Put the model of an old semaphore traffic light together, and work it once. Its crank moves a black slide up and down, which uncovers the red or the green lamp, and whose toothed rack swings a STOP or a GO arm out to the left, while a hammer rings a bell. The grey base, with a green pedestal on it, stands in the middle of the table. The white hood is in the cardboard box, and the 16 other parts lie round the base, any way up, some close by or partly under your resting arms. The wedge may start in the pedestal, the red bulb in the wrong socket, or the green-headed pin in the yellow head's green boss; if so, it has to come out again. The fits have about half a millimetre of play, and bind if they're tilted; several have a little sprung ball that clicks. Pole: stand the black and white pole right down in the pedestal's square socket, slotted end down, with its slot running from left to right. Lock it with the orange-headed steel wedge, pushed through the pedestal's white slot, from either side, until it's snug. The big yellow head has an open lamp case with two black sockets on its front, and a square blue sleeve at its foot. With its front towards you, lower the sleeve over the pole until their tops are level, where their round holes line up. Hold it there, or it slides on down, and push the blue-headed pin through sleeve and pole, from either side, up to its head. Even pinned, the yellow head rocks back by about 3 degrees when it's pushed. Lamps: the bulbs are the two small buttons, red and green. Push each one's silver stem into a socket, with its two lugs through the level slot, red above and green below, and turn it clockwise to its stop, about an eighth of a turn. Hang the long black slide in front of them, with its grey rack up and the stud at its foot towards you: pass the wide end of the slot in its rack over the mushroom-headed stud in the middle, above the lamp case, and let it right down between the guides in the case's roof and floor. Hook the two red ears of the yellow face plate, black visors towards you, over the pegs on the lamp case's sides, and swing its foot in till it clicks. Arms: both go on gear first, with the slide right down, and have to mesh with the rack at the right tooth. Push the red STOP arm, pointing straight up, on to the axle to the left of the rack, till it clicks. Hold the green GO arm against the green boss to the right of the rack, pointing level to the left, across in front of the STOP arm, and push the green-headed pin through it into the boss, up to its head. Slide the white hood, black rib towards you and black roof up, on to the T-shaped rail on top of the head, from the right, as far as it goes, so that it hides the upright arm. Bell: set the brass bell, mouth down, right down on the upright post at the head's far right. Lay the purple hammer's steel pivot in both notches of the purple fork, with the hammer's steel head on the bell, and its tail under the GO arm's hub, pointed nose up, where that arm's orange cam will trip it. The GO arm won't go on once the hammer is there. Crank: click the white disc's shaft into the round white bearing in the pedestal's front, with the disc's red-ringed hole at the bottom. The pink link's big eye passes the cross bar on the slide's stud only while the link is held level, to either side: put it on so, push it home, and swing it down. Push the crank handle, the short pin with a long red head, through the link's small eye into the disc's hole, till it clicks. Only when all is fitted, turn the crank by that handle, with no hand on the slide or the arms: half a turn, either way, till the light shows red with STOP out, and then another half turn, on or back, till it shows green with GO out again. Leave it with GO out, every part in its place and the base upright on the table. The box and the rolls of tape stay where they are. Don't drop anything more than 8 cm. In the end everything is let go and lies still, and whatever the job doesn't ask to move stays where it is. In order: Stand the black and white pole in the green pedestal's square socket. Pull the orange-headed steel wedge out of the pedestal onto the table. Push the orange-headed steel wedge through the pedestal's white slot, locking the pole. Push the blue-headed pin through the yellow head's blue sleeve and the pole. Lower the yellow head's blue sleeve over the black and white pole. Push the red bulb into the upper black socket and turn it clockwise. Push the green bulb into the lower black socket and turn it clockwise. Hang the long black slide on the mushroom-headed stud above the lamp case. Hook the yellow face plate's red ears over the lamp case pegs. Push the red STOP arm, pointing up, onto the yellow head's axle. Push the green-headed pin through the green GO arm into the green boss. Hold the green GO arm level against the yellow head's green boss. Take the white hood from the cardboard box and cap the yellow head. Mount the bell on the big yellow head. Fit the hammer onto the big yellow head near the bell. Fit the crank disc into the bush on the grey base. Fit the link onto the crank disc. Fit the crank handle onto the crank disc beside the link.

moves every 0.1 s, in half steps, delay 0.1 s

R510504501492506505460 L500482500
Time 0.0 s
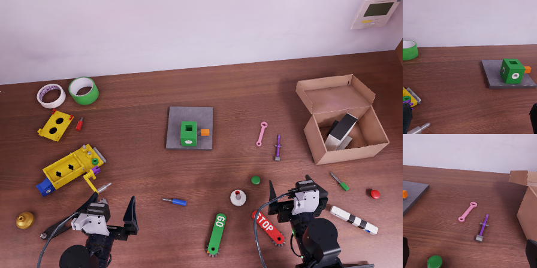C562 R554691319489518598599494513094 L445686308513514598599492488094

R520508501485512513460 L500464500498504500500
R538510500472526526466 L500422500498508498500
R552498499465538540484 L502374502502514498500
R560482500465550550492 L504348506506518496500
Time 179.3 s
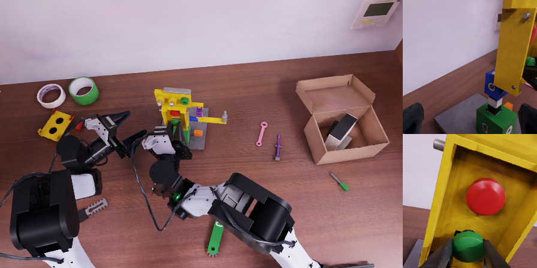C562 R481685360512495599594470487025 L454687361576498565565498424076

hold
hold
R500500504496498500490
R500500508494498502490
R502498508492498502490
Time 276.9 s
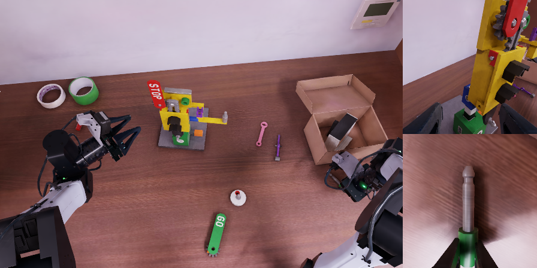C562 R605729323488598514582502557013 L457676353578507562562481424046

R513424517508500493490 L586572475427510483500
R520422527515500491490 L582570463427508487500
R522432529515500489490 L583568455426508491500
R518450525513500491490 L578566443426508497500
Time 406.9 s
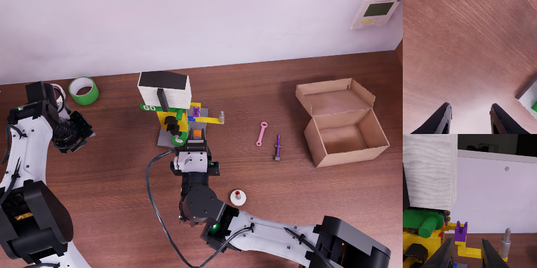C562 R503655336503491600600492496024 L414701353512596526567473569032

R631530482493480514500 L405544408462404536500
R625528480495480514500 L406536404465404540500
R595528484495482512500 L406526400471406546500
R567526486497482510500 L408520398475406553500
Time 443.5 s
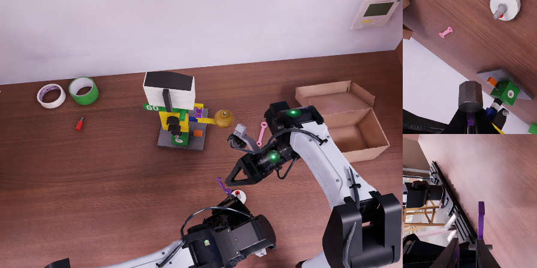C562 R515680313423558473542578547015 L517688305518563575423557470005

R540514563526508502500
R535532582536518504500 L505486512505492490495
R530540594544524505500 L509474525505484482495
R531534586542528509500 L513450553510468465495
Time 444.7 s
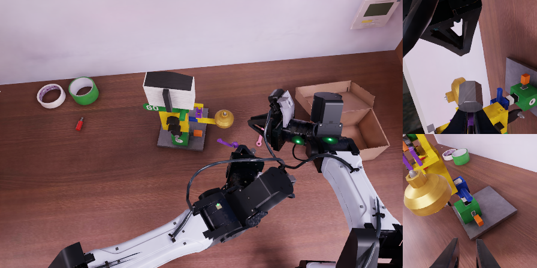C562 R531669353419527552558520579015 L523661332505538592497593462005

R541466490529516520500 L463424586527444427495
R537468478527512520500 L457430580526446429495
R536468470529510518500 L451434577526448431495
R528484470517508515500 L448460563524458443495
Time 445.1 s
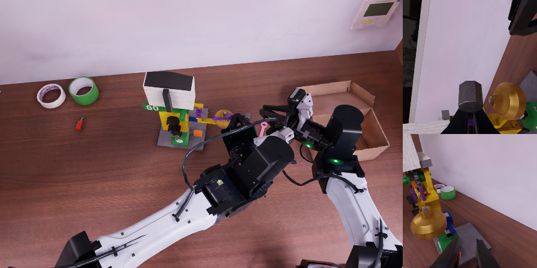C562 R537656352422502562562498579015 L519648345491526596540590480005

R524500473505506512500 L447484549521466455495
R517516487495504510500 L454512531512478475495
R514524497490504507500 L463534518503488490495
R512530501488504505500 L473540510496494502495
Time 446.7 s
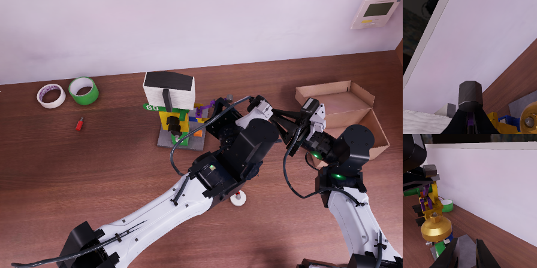C562 R539655348423496563563500578015 L511649352481520596558581494005

hold
hold
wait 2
L500506502
L500510502
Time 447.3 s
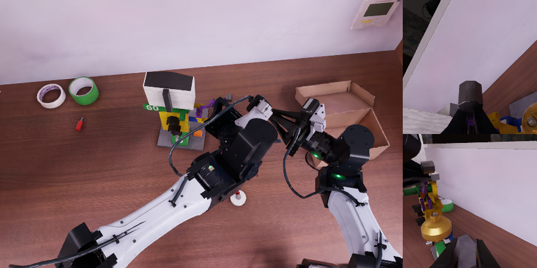C562 R539655348423496563563500577015 L511648351482520596558581494005

L498514502
L496516502
L496518502
L494516502
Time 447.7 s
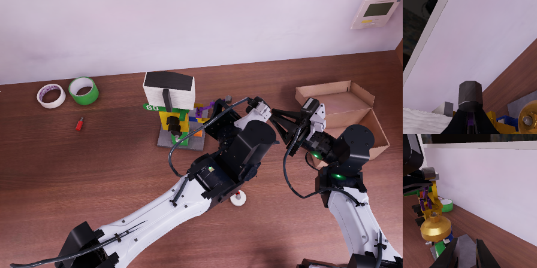C562 R539655348423496563563500577015 L510651352482520596559581494005

L494512502
L494508500
L496504500
hold
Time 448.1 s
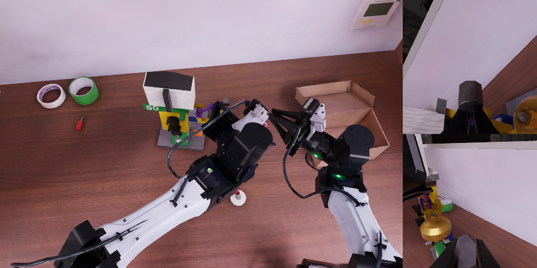C562 R539655348423496563563500577015 L509653352482520596559581494005

hold
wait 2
L496498500
L494500500
L490504501
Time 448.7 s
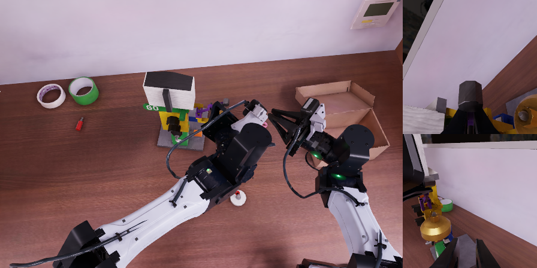C562 R539656348423496563563500577015 L509653352482520596559581494005

L490506501
L490508501
L490508501
L488506501
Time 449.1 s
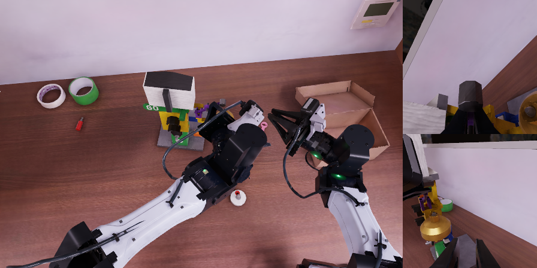C562 R539656348423496563563500577015 L507654352481520596559581495005

L488506501
L488506501
L490508501500500502495
L490508501
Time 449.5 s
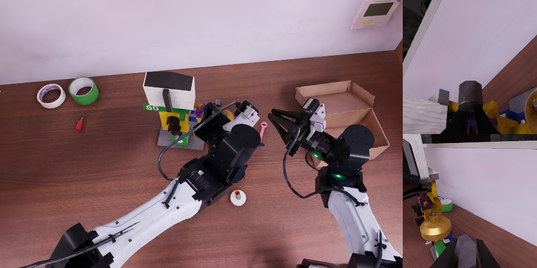C562 R539656348423496563563500577015 L504655352481520596559581495005

L490508501
L490508501
L492506502
L496504502
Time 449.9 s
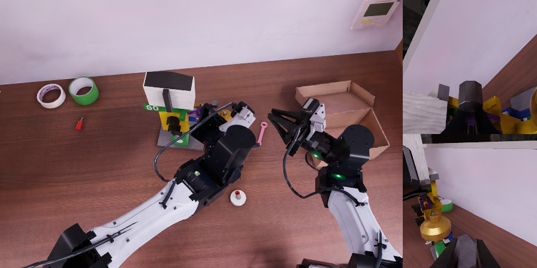C562 R539656348423496563563500577015 L502656353481520596558581495005

hold
hold
hold
L504504498502500506495
L506506498501500510495
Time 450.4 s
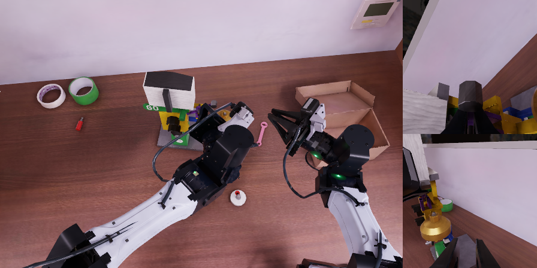C562 R539656348423496563563500577015 L502656353481519596558581495005

L506510496501500518495
L506512496501498522495
L504516496498498526495
L504520498498496526495
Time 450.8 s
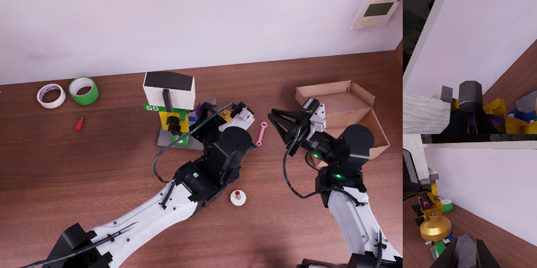C562 R539656348423496563563500577015 L502655353481516597553584497005

L504520498497496520495
L504518498497496516495
L506518498497496512495
L506516498497494510495
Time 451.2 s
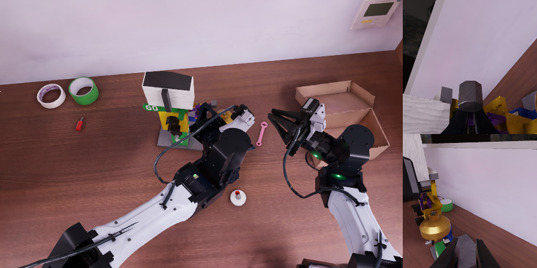C562 R539656348423496563563500577015 L502656353481515597549587496005

L506516498500494508495
L506514500500496504495
L506510500
L506508500
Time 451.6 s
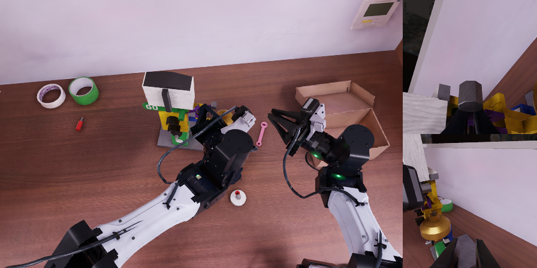C562 R539656348423496563563500577015 L502657353477514596546589498005

L508506500500502506495
L508508500499502510495
L506510500501502516495
L502514500501500522495
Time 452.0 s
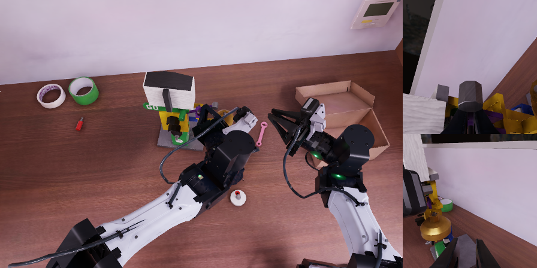C562 R539656348423496563563500577015 L503657353477513596544590499005

L500520498498500528495
L500522498498500530495
L500520498498500530495
L500520498498500532495
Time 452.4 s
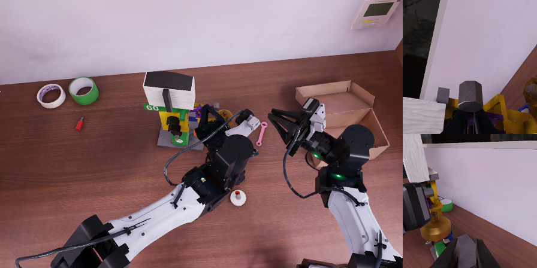C562 R539656348423496563563500577015 L503658353475508597536593501005

L500520498498500534495
L500520498496500534495
L500522498496500534495
L500520498498500532495
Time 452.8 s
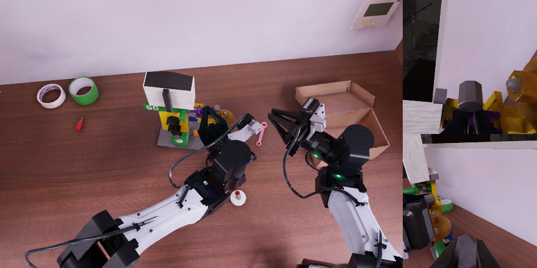C562 R539656348423496563563500577015 L503660353473503596522598503005

L500520500498502532495
L500520500496502534495
L502518500496502530495
L502516500496502526495
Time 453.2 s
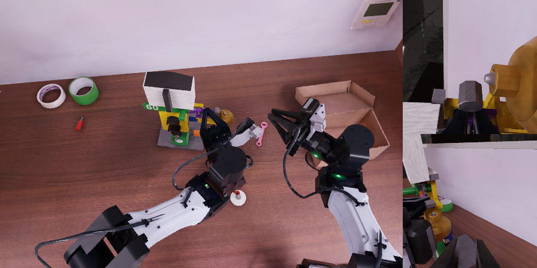C562 R539656348423496563563500577015 L503662353473498596510599505005

L502514500497502518495
L502510500497502512495
L502508500498502508495
L502506500
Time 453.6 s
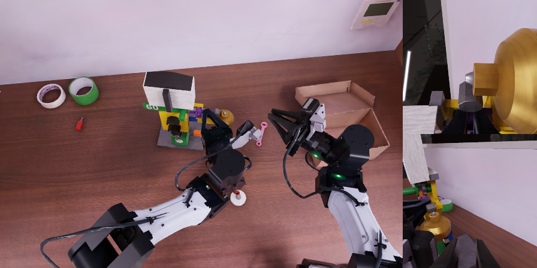C562 R539656348423496563563500577015 L503663353472497596503600504005

L502506500
L502506500
L502504500
hold
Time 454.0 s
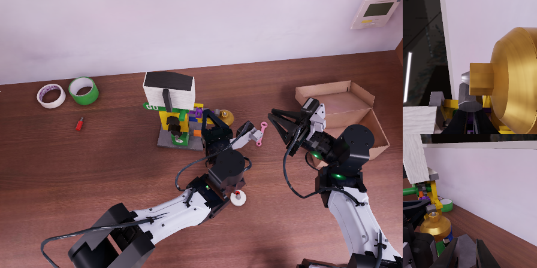C562 R539656348423496563563500577015 L503663353473497596501600503005

hold
hold
L500502500500500500514
L500500500500500500513
R504514496494504500513 L500500500500500500510
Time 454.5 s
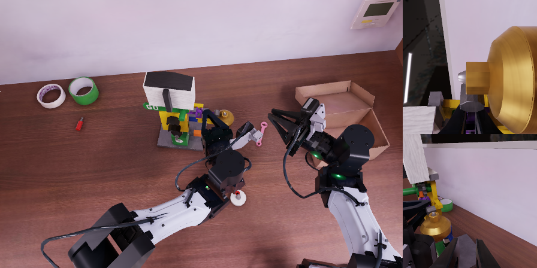C562 R539656348423496563563500577015 L503663353473497596501600503012

R508530495488508497513
R519558481479514491506
R526580466473518486500
R527596446469520480500 L502498494
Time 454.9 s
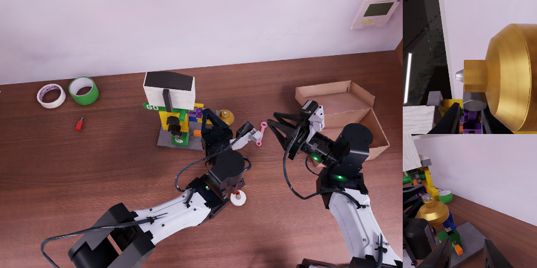C562 R542665346426509567568513572028 L503664353473497596501600503017

R526606437467518476500 L505498490
R523608425470514472500 L507498476
R519608419470510470500 L510498465
R503604416470500468500 L509496450
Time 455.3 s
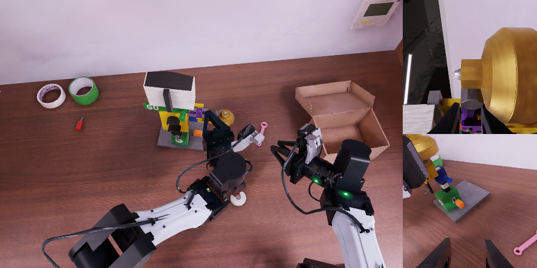C562 R546683334435535568576524560028 L505665350474498597500600503017

R491598419472492466500 L505488444500500498500
R470586434477478454500 L485470449500512496500
R449580443477468446500 L469448454501524490500
R443568452484458439500 L453440457499544482500
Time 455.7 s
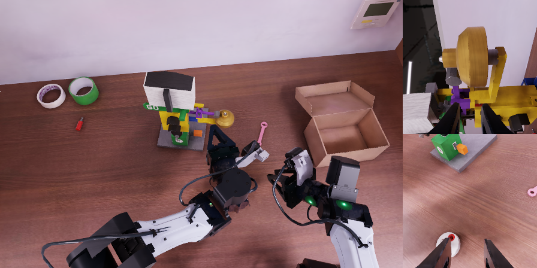C562 R541699321439560552575523562028 L505667342480500598496600499017

R450556463488458433500 L455444457495564476500
R459548477496460438500 L457476443486574471500
R465548486501464444500 L470500428480580465500
R476546497502478460500 L474518434475572456500
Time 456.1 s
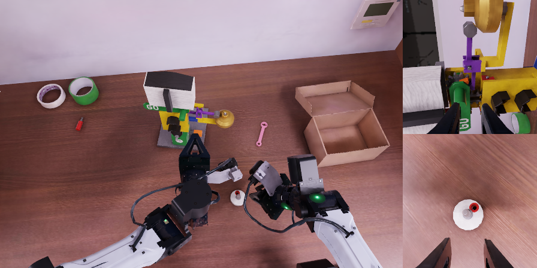C562 R532708314450581531561507579028 L493664332511510599501599490017

R482540505504488474500 L469524452471562452500
R489522511507494486500 L446510495472538442500
R494512504502498492500 L428496528472522436500
R496506498 L409486539474510432500
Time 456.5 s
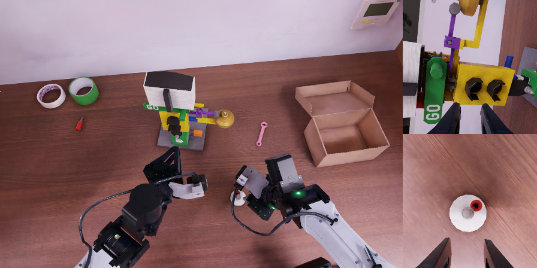C562 R530713315459586530558499582028 L480668332530519594522594474017

R494504496 L400482536474506430500
R492502496 L395468520478504429500
R490502495 L391458509480502427500
R492502496 L390442495486502427500
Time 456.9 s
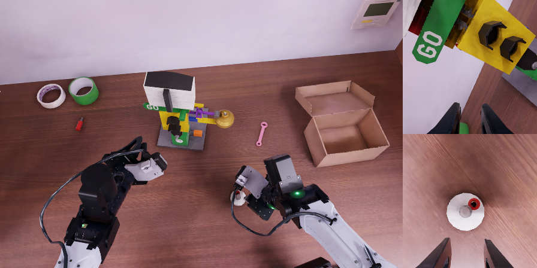C562 R530713315459586531557498582028 L456671338528525593553576463017

R496502496 L389430485492502427500
R498502496 L394430467494504428500
R498502496 L401432456496504428500
R498502496 L434460462494512428500
